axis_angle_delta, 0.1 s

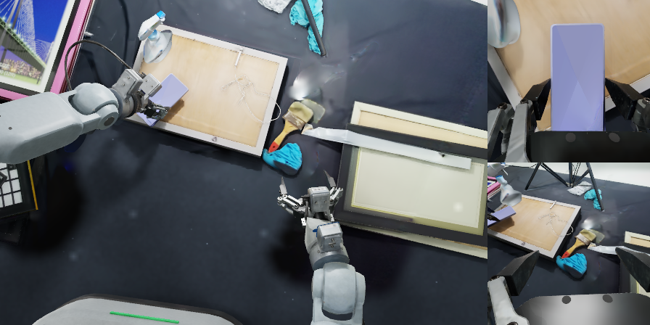R 414 -325 239, 78 23 -59, 27 -96 -2, 101. L 588 75 87, 34 -25 -90, -59 -81 0, 71. Camera 290 -197 1246, 13 2 -99, 13 -99 0

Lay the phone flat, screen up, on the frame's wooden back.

left position: 2.1 0.8 -0.7; rotation: 0.98 0.15 -0.14 0.3; gripper: 3.0
